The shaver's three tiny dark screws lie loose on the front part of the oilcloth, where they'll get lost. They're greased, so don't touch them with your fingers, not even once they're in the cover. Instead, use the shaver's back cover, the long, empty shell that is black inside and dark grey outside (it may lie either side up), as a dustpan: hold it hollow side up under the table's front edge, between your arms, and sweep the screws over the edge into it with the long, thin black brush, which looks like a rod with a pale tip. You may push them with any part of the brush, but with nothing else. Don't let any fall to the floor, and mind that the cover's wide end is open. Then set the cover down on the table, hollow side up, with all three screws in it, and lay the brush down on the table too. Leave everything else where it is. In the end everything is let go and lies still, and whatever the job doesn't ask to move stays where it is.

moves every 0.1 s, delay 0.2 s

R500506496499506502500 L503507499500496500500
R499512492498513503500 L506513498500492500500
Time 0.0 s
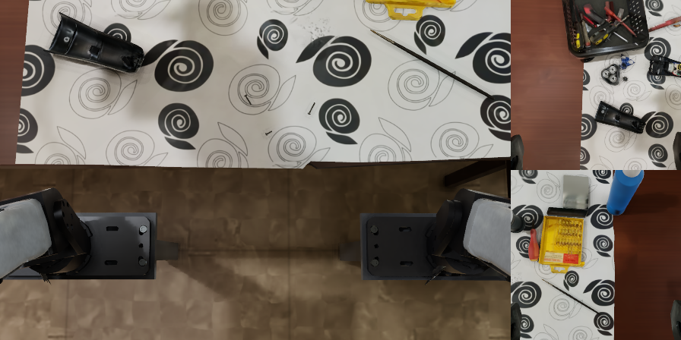C583 R572605320501588548600498501098 L433606320501587548600498502098

R499523484497526507492 L512524494500483500500
R499527479497537509492 L516528490501476501500
R500533473496547511492 L518537487502467501500
R501536472496554512495 L516544487502460501500
R503539471496558512493 L514549487502455501500
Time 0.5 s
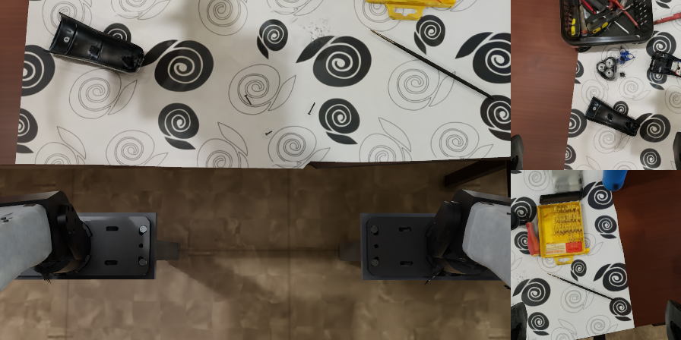C583 R570616313505592540596506474089 L441619318494589545599498517098

R504539472496560512500 L513549488503452502500
R503539473497561511494 L512548490505451502495
R502539473497561511500 L513549493506451503495
R502542474497561511494 L513550494506453503500
R502543476497561511500 L514548495507456502500
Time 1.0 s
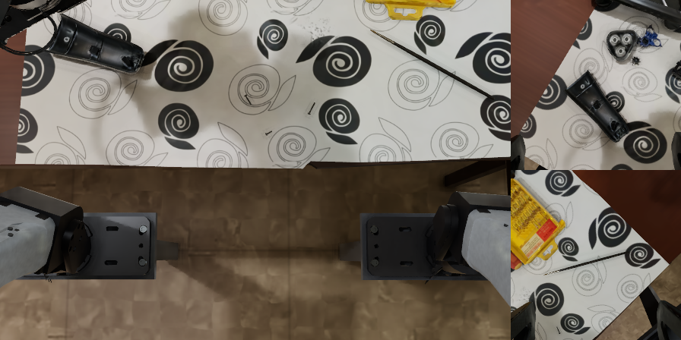C583 R568634300511597521556511418078 L451643312472591531580504560094

R502548478496560511494 L512543496508461501500
R501552480496560511495 L511539496508466501500
R501556486496556512500 L508532497507473501500
R500559491496553511500 L507528498506479502500
R500554499496541509500 L504520499505486502500
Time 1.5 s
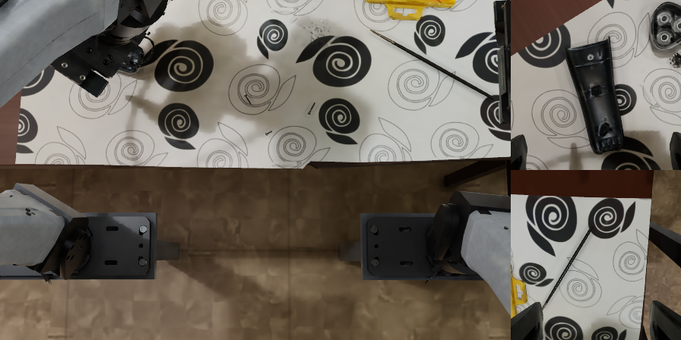C583 R568655292507600506487507401070 L458663308459590516546505589094

R501547504495531508500 L502515500504491501500
R502533507497520505500 L500507501504495501500
R502524506498512503500 L500503501503498502500
R501513502499507501500
R501507499499505501500
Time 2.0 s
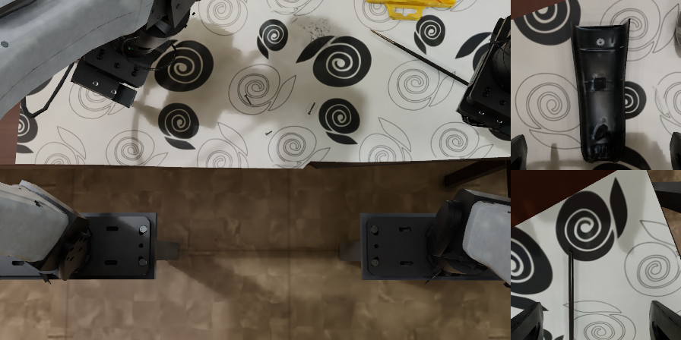C583 R569673295499600501452500412070 L459668307457589513534502594094

R501504498499504500500 L499500502
R501503498499503500500 L499500502
R501503498
R501503498
R501502498
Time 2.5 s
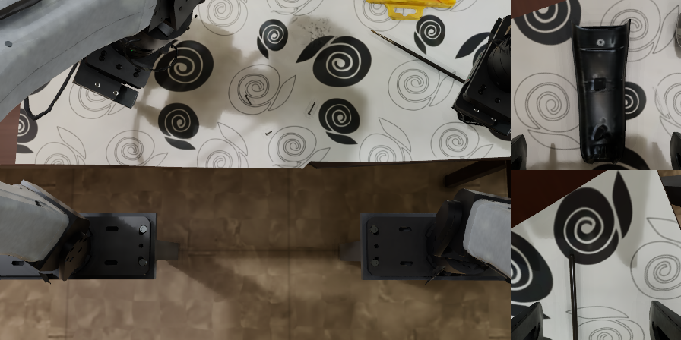C583 R569674295499600500450500413070 L459669308456588514534502594094

R501501499
hold
hold
hold
R502503501500500500460
